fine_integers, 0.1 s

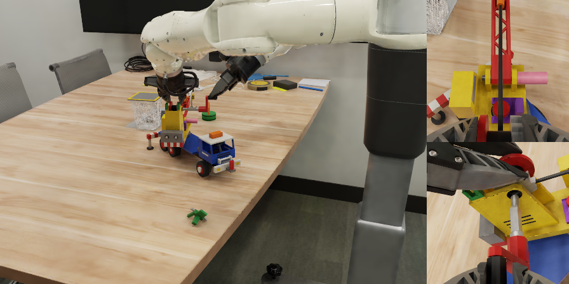R 462 -45 193, 57 55 -61, 25 -83 -50, 12. L 572 -16 175, 18 -60 -78, -96 -28 -1, 28. Camera 47 1043 529, 33 -86 -38, -93 -36 -1
46175,-4509,19306,-23945,-939,-8771,1232,57245,-1555,17501,21057,-15854,7540,2788

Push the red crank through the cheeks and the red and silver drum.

46361,-4436,19333,-23947,-955,-8767,0,57233,-1557,17475,21057,-15854,7540,1592
